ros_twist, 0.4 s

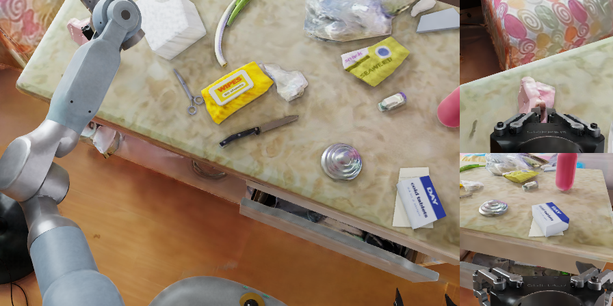R 296 -324 87, 79 23 -57, 27 -96 -1, 104. L 623 634 89, 26 56 -79, 91 -41 1, 9. Camera 130 56 1120, 28 11 -95, 37 -93 0

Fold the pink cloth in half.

right_twist: {linear: {x: 0.000, y: 0.000, z: 0.000}, angular: {x: 0.00, y: 0.00, z: 0.00}}
right_gripper: {position: 0.104}
left_twist: {linear: {x: 0.034, y: -0.013, z: -0.029}, angular: {x: 0.00, y: 0.00, z: 0.00}}
left_gripper: {position: 0.000}
